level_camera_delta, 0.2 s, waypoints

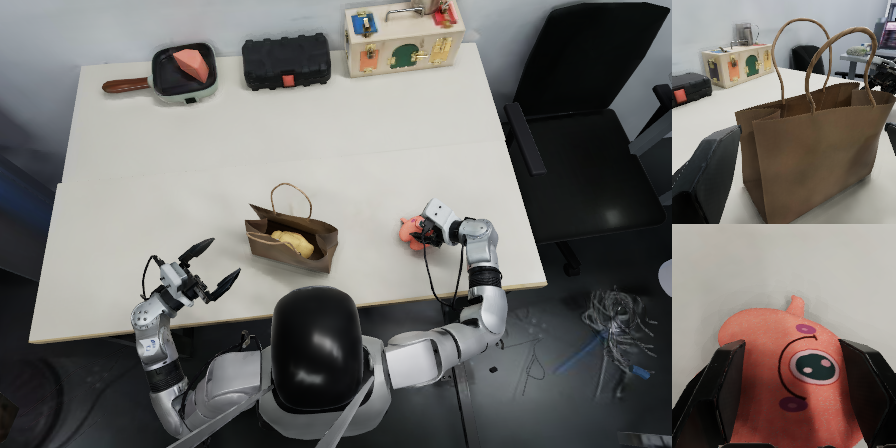R 189 939 377, -64 66 40, 53 0 85, 50. L -232 784 249, 75 -5 66, 66 -1 -75, 80. Camera 976, -1 93 38, 100 1 0

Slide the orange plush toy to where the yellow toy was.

R522501485499501502501 L500500500500500500501
